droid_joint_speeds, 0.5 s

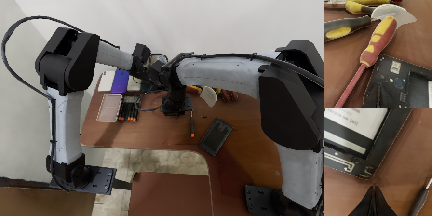R joints 51 126 96 -62 0 40, 256 11 24, -2 -2 -100, 20 -98 2, 2. L joints -16 132 81 -16 58 52, 403 42 21, -4 -87 -49, -99 -5 16, 0. Camera -17 7 542, 50 11 -86, 11 -99 -6

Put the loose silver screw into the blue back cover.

[0.00, -0.01, 0.00, 0.00, 0.00, 0.02, 1.00, 0.00, 0.00, 0.00, 0.00, 0.00, 0.00, 1.00]
